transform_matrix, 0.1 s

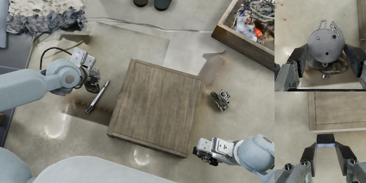R 242 -196 149, -1 34 -94, 100 1 -1, 30. L 403 284 160, 33 -2 -94, -10 -100 -1, 54. Camera 108 6 1182, 27 8 -96, 29 -96 0
right matrix: -0.005 1.000 -0.010 0.242 0.941 0.008 0.339 -0.196 0.339 -0.008 -0.941 0.149; gripper: 0.030
left matrix: 0.938 -0.099 0.333 0.403 -0.096 -0.995 -0.025 0.284 0.333 -0.009 -0.943 0.160; gripper: 0.054

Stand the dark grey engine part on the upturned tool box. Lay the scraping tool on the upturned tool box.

right matrix: -0.042 0.999 -0.013 0.265 0.940 0.044 0.339 -0.180 0.339 0.002 -0.941 0.152; gripper: 0.000
left matrix: 0.928 -0.161 0.337 0.402 -0.151 -0.987 -0.056 0.248 0.342 0.001 -0.940 0.166; gripper: 0.013
